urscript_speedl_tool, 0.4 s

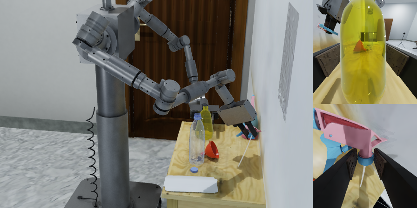R 414 804 1626, 56 82 -6, 62 -47 -62, 30. L 239 845 1857, -10 -1 -100, -100 0 10, 71. Base. Camera 931, 0 38 93, 100 0 0

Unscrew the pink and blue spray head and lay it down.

speedl(in_tool([-0.265, 0.024, 0.090, 0.23, -1.03, -0.42]), a=5) # right
rq_move(169) # right
speedl(in_tool([0.000, 0.000, 0.000, 0.00, 0.00, 0.00]), a=5) # left
rq_move(32) # left
set_base([0.000, 0.000, 0.000])
